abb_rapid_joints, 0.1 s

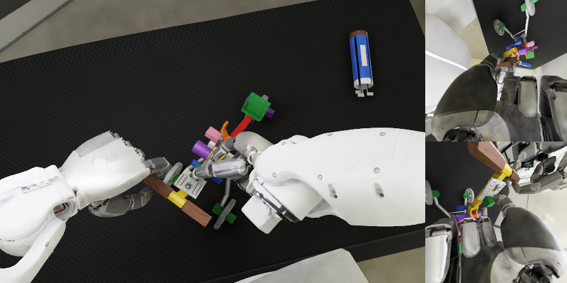R joints 144 -14 -50 120 54 -34 -17, 371 47 245, -2 80 -60, -38 55 75, 28, tips -44 -79 196, -41 -115 197, -20 -77 100, 0 -78 94, 18 -84 82. L joints 133 -70 -45 118 -90 3 24, 363 129 277, -5 -35 -94, 71 -67 21, 16, tips -41 84 191, -41 109 192, -22 77 101, -3 78 96, 16 84 85. Camera 239 62 940, 25 -6 -97, -24 -97 0
T_ROB_R: MoveAbsJ [143.5,-14.1,-50.3,119.9,53.7,-34.3,-17.2], vmax, fine, tool0;
T_ROB_R: g_MoveTo 27.9;
T_ROB_R: Set_thumb [-43.5,-78.6,196.0];
T_ROB_R: Set_index [-40.7,-114.5,196.5];
T_ROB_R: Set_middle [-20.2,-77.0,100.2];
T_ROB_R: Set_ring [-0.4,-78.4,94.4];
T_ROB_R: Set_little [17.6,-84.4,81.9];
T_ROB_L: MoveAbsJ [132.6,-70.3,-45.2,117.8,-90.0,3.0,23.9], vmax, fine, tool0;
T_ROB_L: g_MoveTo 15.8;
T_ROB_L: Set_thumb [-41.0,83.9,191.1];
T_ROB_L: Set_index [-40.7,109.2,192.1];
T_ROB_L: Set_middle [-22.1,76.9,101.4];
T_ROB_L: Set_ring [-3.4,78.3,96.2];
T_ROB_L: Set_little [16.0,83.7,84.9];

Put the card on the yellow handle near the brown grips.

T_ROB_R: MoveAbsJ [145.7,-15.8,-51.5,121.0,52.8,-33.3,-18.3], vmax, fine, tool0;
T_ROB_R: g_MoveTo 30.2;
T_ROB_R: Set_thumb [-43.3,-79.1,195.8];
T_ROB_R: Set_index [-40.6,-114.2,196.4];
T_ROB_R: Set_ring [-0.5,-78.4,94.3];
T_ROB_R: Set_little [17.7,-84.3,82.0];
T_ROB_L: g_MoveTo 0.0;
T_ROB_L: Set_thumb [-41.2,83.4,191.3];
T_ROB_L: Set_index [-40.6,108.9,192.0];
T_ROB_L: Set_ring [-3.5,78.4,96.0];
